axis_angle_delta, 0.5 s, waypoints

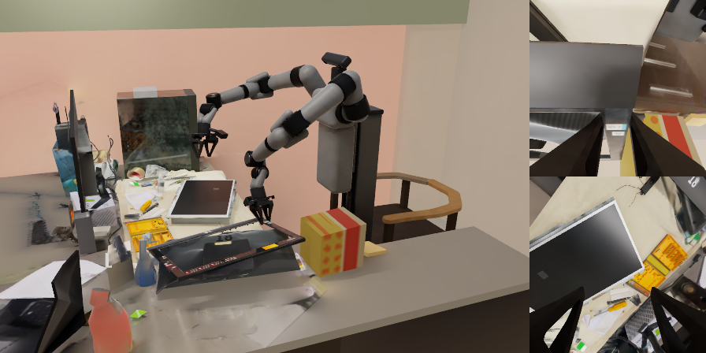R 491 -221 289, 10 20 -98, 73 65 21, 80. L 329 96 94, -10 42 -90, -98 -21 1, 29. Camera 917 1697 901, -32 -88 -34, -94 34 0

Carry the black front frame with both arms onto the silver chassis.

right position: 0.0 0.0 0.0; gripper: 8.0
left position: 0.0 -0.4 0.7; rotation: -0.89 -0.46 0.02 0.5; gripper: 0.0
